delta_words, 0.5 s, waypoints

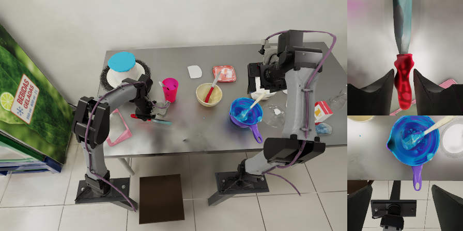R 339 578 466, -2 88 47, 100 -1 6, 87. L -140 834 492, 30 95 -5, -22 2 -98, 28. Camera 890, 0 86 52, 100 0 0

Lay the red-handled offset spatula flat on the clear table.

R right 0 L right 25 up 20 near 15 ccw 30 tipleft 5 close 28
